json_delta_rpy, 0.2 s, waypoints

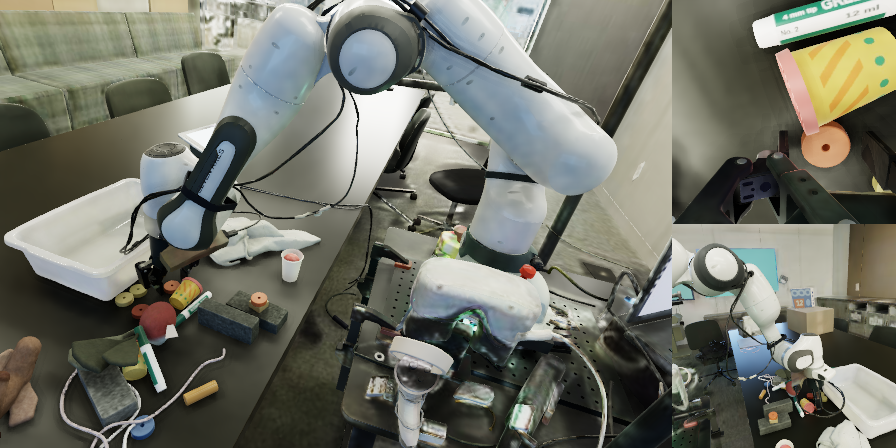R 640 110 15, 9 -4 -99, 40 92 0, 54. Camera 181 675 644, 16 -84 -52, -95 -28 16

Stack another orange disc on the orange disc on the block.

{"arm": {"position": {"x": 0.6, "y": 0.1, "z": -0.7}, "rotation": {"roll": 0.1, "pitch": -0.1, "yaw": 0.0}}}
